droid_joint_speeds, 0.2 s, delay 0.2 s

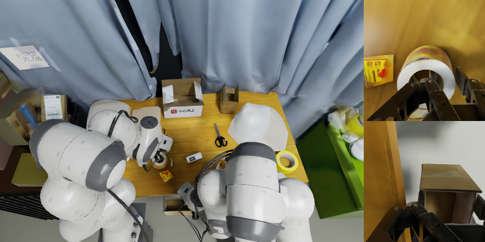R joints 100 19 -21 -172 -4 192 -8, 77 -27 -29, 9 2 -100, -100 -2 -9, 67. L joints 38 -2 -65 -166 -5 164 41, 308 170 46, -1 3 -100, 89 45 1, 33. Camera -120 28 1127, 51 0 -86, 1 -100 0

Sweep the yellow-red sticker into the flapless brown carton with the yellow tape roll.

[0.00, 0.00, 0.00, 0.00, 0.00, 0.00, 0.00, 0.24, -0.03, 0.02, 0.05, 0.00, 0.08, 0.00, -0.05, 0.62]
